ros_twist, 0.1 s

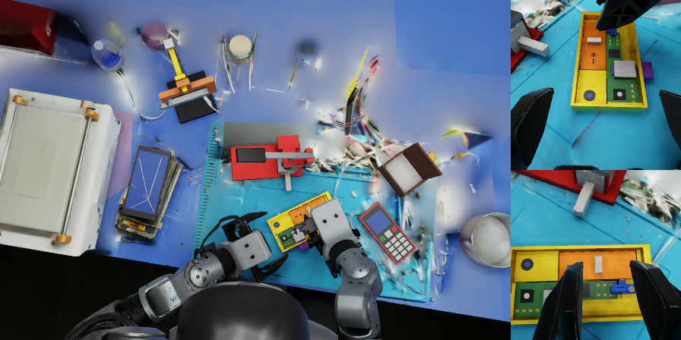R 195 -109 49, 59 30 -75, 45 -89 -1, 33. L 151 -29 39, 40 -75 -52, -88 -47 -1, 81. Camera 159 8 873, 14 0 -99, 4 -100 1

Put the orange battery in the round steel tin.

right_twist: {linear: {x: 0.000, y: 0.000, z: 0.000}, angular: {x: -0.02, y: 0.02, z: -0.02}}
right_gripper: {position: 0.032}
left_twist: {linear: {x: 0.000, y: 0.000, z: 0.000}, angular: {x: 0.00, y: 0.00, z: 0.00}}
left_gripper: {position: 0.082}
